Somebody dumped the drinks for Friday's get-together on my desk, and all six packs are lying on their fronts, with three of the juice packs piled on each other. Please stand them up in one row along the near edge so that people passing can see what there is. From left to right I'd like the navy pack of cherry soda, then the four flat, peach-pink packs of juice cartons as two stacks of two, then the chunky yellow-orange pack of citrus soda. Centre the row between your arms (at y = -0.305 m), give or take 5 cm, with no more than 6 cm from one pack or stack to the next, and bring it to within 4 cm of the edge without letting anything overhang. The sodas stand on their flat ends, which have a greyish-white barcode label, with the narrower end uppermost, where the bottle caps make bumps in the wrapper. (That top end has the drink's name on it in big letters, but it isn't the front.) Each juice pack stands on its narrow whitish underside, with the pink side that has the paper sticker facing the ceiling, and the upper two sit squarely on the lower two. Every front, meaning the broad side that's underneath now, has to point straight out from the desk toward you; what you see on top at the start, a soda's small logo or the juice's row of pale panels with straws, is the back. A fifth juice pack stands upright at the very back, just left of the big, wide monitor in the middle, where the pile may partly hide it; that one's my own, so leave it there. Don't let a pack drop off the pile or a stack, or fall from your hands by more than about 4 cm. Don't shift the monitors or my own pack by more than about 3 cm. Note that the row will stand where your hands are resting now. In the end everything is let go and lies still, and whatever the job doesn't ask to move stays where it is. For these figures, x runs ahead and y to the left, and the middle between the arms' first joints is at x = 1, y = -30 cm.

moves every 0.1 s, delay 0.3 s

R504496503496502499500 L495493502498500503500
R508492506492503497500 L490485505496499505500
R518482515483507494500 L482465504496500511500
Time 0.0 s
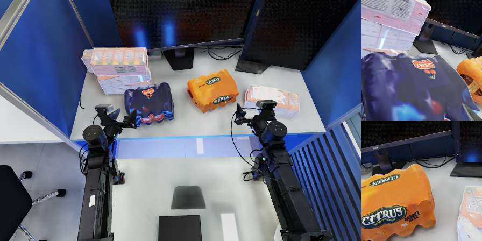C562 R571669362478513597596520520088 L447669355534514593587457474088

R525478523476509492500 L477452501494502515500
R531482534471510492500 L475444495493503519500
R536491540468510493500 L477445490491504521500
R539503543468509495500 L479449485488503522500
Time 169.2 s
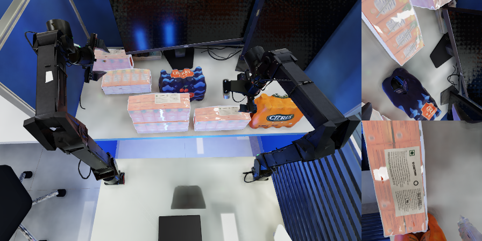C562 R563661360481597514505487599087 L430641393533579552522440577072

R530453490540495493500 L536546529482486498500
R523457487538496487500 L539547524484487500500
R517461486535496482500 L540547521485487501500
R510471490525497484500 L539546516487488502500
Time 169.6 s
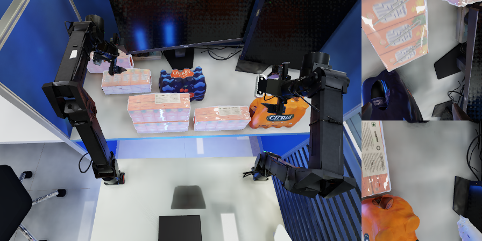C562 R580643359471578556508444582087 L444659409533588535507461592072

R505480494516497487500 L537545512488488503500
R502490498508498493500 L526533508491491503500
R500496500504498497500 L516522504494493503500
R500498501 L505509500497495502500
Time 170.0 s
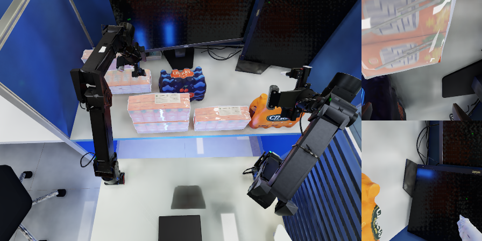C562 R587630353482554582494416554087 L461678417529593521494479598072

R500498501 L498502500499497502500
R499498501 L496500500
R499499501 L497500499
L497500499
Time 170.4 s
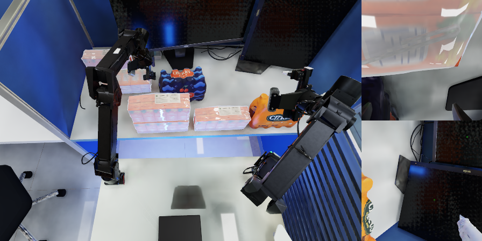C562 R588628353484551584490414550087 L468686418526595517489486598072

L496500499
L497500499
hold
hold
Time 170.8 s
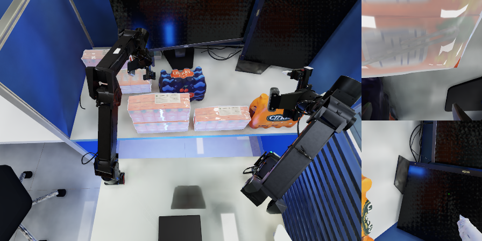C562 R587628353483551584490414550087 L468686419526595517488486598072

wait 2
L500502499
L501505498
L501514500
L501521501
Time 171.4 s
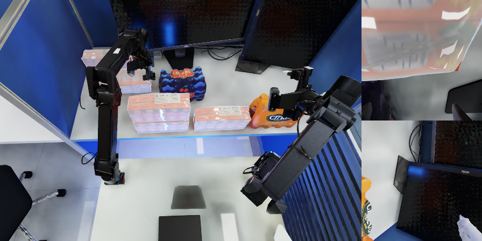C562 R587628353483551585490414550087 L467686418525595516488486598072

L497520502501500501500
L493515503
L488510503501498503500
L485507501500498504500
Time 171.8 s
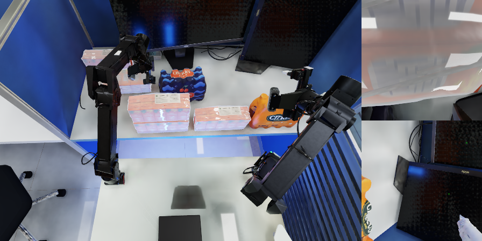C562 R587628353483551585490414550087 L467692416524596515488488599072

L480506501499498506500
L475507501499497507500
L472507501499497507500
L470507502499497507500
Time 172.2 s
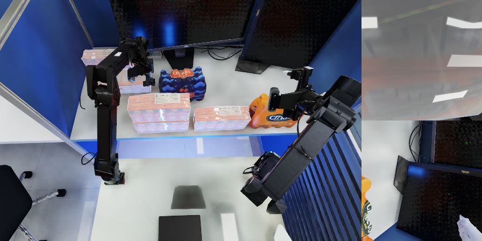C562 R587628353483551585490414550087 L466695416525596515487488598072

L469506502499497506500
L467507501499497506500
L465507500499497507500
L464507500499496507500
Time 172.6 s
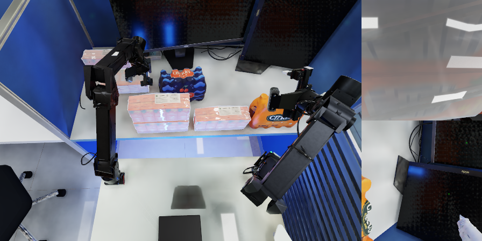C562 R587628353483551585490414550087 L463695417524596515485488598072

L464507500499496506500
L463508499499496506500
L464508499499496506500
L466507499498496506500
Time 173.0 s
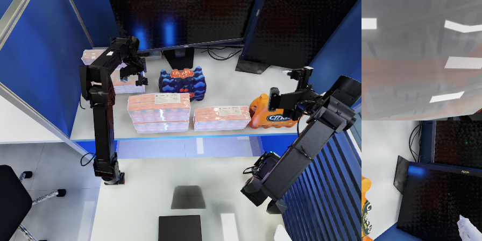C562 R587628353483551585490414550087 L456694417524596516484487598072

L470507499498497505500
L472507498498497505500
L476507498498497505500
L478507498498497506500
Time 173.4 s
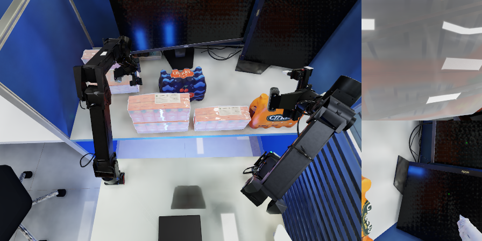C562 R587628353483551585490414550087 L449694417524595517482487597072

L481507498498498506500
L482507497498498506500
L484506498498498505500
L486506499499498505500
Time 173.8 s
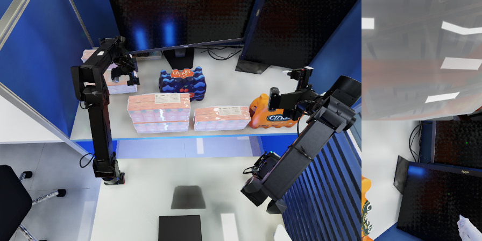C562 R587628353483551585490414550087 L447694417525595518481487597072

L490504499499499503500
L493502500500500502500
L495502501
L497501501501500501500
L497501501
L497501501
L497501501
L497501501
L497501501
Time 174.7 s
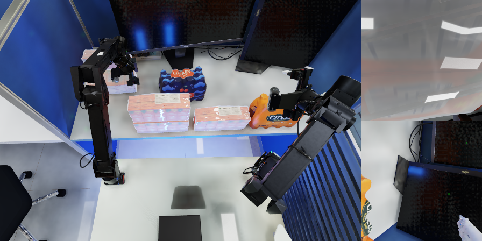C562 R587628353483551585490414550087 L446694417525595518481486597072

L497501501
L497501501
L497501501
L497501501
L497501501
L497501501
L498501501
L498501501
L500501501
L502500501
L506496501
L510492502
L512482500
L516474497497501497500
L514471492497504498500
L511472487497508499500
